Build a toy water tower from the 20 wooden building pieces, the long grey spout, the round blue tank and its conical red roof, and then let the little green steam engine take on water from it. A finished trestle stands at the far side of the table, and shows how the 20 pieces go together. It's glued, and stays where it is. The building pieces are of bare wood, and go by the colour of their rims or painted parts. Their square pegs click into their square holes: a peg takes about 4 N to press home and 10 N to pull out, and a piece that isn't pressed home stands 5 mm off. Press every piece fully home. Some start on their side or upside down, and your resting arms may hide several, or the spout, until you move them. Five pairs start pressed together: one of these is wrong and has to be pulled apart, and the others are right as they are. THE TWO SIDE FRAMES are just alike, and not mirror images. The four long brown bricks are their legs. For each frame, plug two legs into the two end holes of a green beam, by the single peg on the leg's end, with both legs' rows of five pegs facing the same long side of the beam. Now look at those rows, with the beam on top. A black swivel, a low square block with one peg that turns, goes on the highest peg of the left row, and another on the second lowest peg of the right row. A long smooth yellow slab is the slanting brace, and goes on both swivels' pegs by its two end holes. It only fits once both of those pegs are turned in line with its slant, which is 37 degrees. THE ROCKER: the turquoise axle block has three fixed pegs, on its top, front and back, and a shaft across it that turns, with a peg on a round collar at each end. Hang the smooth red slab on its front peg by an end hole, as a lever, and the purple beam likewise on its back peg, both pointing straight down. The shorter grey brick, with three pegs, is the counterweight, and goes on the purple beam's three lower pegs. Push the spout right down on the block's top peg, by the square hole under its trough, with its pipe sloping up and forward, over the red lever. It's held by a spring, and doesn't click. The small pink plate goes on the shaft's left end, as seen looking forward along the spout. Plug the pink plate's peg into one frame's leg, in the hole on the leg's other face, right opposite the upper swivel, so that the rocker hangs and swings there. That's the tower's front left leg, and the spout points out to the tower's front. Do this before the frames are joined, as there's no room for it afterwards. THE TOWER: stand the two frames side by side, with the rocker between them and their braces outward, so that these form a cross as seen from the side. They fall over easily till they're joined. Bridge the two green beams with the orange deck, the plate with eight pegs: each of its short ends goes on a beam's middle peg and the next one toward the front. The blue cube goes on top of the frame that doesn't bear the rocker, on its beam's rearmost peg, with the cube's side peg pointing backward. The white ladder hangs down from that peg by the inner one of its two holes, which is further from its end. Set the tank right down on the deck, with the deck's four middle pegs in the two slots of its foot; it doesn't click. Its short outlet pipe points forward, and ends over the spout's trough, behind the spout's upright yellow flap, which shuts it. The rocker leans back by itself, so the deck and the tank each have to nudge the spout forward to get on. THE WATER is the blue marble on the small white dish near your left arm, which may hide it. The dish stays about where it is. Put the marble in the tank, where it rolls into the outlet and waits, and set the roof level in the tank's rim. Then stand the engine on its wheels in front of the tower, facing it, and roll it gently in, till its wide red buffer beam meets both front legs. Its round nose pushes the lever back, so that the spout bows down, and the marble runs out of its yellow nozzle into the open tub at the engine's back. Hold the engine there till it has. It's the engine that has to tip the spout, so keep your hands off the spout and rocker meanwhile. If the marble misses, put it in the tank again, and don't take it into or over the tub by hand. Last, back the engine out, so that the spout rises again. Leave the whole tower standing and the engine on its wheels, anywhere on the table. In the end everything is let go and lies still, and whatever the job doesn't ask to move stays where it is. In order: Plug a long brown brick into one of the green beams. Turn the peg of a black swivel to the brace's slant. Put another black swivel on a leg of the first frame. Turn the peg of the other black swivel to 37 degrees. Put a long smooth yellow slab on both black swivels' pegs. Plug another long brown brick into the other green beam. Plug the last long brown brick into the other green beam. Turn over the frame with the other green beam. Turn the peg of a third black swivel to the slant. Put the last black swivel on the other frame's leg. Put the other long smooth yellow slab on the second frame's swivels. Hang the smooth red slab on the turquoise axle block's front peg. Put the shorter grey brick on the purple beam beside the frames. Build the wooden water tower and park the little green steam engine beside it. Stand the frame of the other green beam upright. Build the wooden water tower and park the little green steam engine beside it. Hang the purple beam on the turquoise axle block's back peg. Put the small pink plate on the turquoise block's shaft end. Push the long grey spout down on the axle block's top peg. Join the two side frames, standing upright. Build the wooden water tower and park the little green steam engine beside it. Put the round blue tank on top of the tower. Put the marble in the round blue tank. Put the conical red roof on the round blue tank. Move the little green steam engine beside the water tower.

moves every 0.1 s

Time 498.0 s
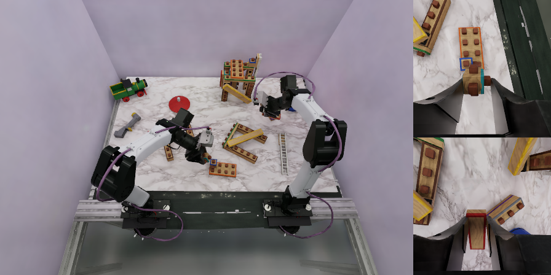C561 R575709404454581536515467593031 L506706340580556477479488403042

R415472466525461507490 L509491499500504494490
R418473458525461508490 L508492498500503495490
R420473454525460509490 L508493498500503495490
R425475447526460510490 L507493499500502496490
R429477442526461511490 L505494501500502497490
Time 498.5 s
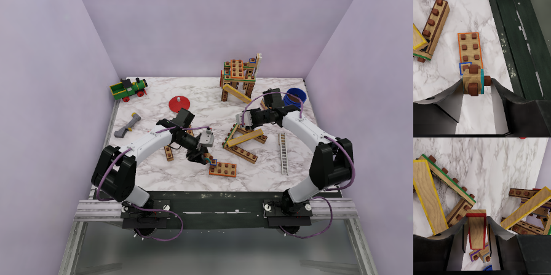C561 R547702385433569528476444579031 L507705339581553474477489403042

R435479435526461512490 L503496502
R439480431525461513490 L501498501
R447482427525461514490
R453485423524462514490 L498501499
R463489427522466514490 L498501499
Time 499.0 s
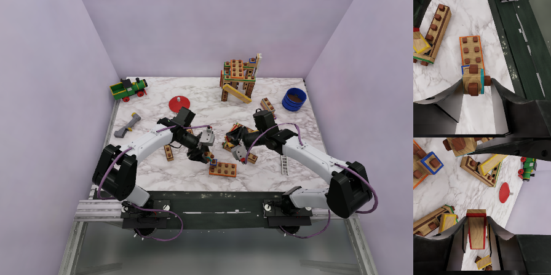C561 R527698357417555509454423544031 L508704340582551474475490404042

R469490433520469514490 L498501499
R474494448515476512490 L498501499
R477499460512481510490 L498501499
R478506474506487507490
R479513483502491504490
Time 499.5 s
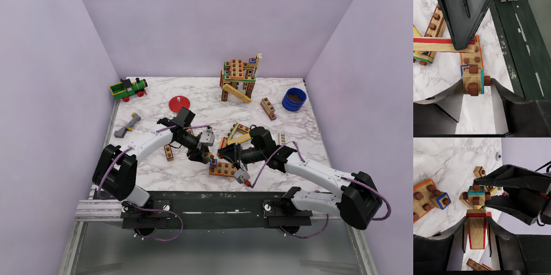C561 R519698339411546494454414520031 L508704340582551473475489404042

R484509491501495503490
R489508495500497502490
R495505496
R497504497
R498505496
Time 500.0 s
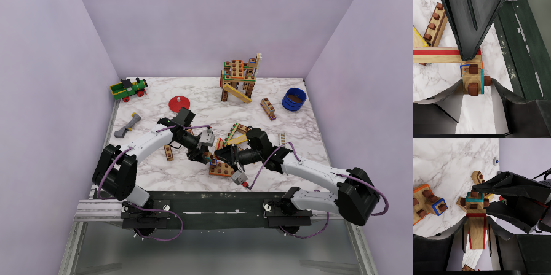C561 R516699338411545492455413517031 L508704339581551473475489404042

R498506496
R498505496
R498503498
R499502499
hold
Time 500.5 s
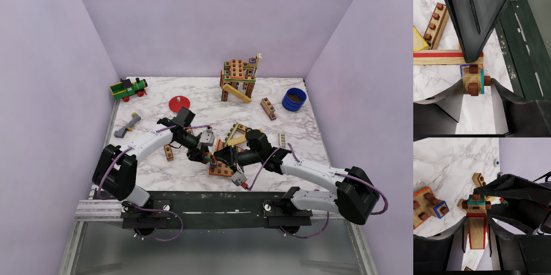C561 R515700338411544491455413518031 L508704339581551473475489404042

hold
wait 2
R498502500
R497503500
R497503500
R498501500
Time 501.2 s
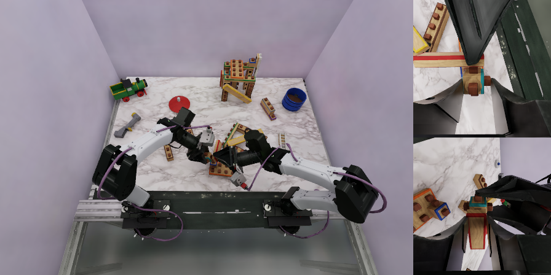C561 R515701337411544490455413519031 L508704339581551473475489404042

hold
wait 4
R499499502
R498499502
R497499502501501501490
R497501502
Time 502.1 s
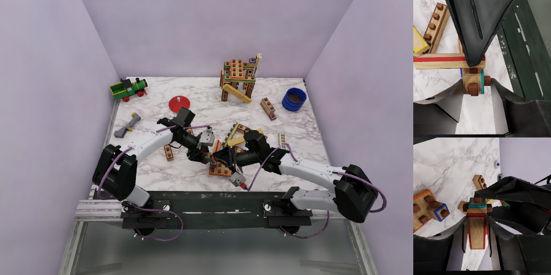C561 R514701337411544490455412518031 L508704339581551473475489404042

R498503502
R499504502
R499504502
R500502501
R500502501
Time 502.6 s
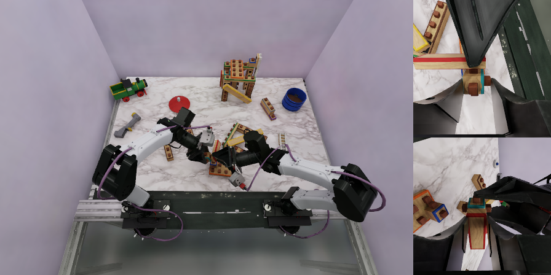C561 R514701337410543491456412518031 L508704340581553474476490404042

hold
hold
hold
hold
hold
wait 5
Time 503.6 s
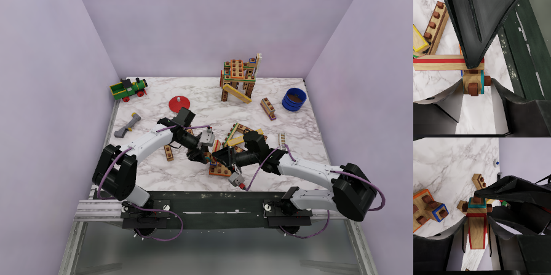C561 R514701338410543492456412518031 L508704340581552474476489404042

hold
R497504500 L505494499500501496490
R492508500499500499490 L509489499501503493490
R493511499498499498490 L514480498502505488490
R495513497497499497490 L519472497503507484490
R498514495497499496490 L524465495504510480490
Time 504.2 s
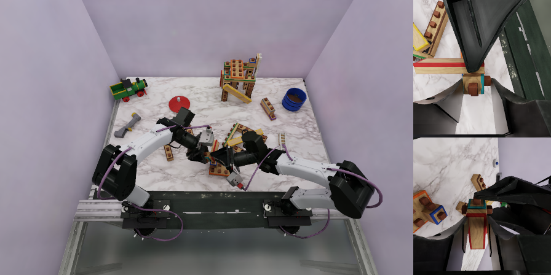C561 R512702338410543492457412518031 L508704340581552474476489403042

R499516492496498495490 L528459493505511478490
R499515492496498495490 L527460493505511478490
R500515492496498495490 L527460493504511478490
R500514493497498495490 L525463494504510480490
R500514493497498496490 L523466494504509483490
R500511495498499496490 L516477496503506489490
R500508496498499497490 L510487498502503494490
R500504498499500498490 L504494499501501498490
R501501500500500499490 L499502500499499501490
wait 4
R500503498 L506493499500502495490
R499505498499499499490 L512485498501504490490
R499509495498499498490 L519473496503508483490
R499513493496498496490 L526461493504511477490
R499516491496498496490 L530453491505513474490
R499519490495497495490 L534445489506515470490
